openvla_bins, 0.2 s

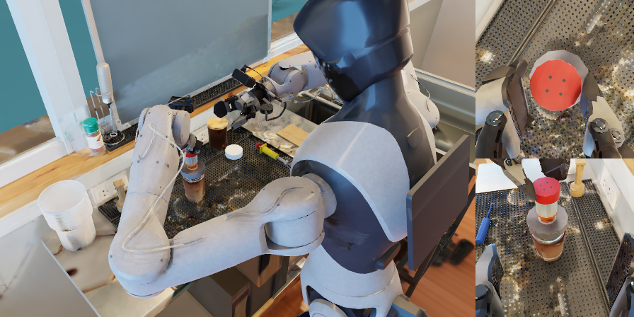R -42 -116 1162, -79 56 -26, -58 -53 62, 89. L -137 -28 1118, 10 17 98, 99 11 -12, 40. Camera 903, 0 -77 -64

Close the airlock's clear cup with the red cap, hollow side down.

128 128 128 128 128 128 191 128 131 130 128 128 128 117
